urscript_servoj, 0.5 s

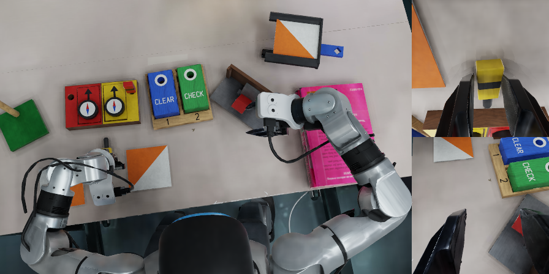R joints -62 -78 48 -2 52 21 63, 286 -114 142, 11 75 -65, 99 -12 3, 47. L joints -32 62 -18 -4 48 -66 -70, 254 218 12, 26 3 -96, -3 100 2, 22. Camera 81 0 921, 22 -2 -97, -10 -100 0
servoj([-1.0886, -1.3676, 0.8392, -0.0360, 0.9046, 0.3638, 1.0940]) # right
rq_move(112) # right
servoj([-0.5613, 1.0895, -0.3228, -0.0656, 0.8358, -1.1568, -1.2168]) # left
rq_move(186) # left

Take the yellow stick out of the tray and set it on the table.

rq_move(108) # right
servoj([-0.5641, 1.0913, -0.3260, -0.0660, 0.8349, -1.1540, -1.2240]) # left
rq_move(115) # left
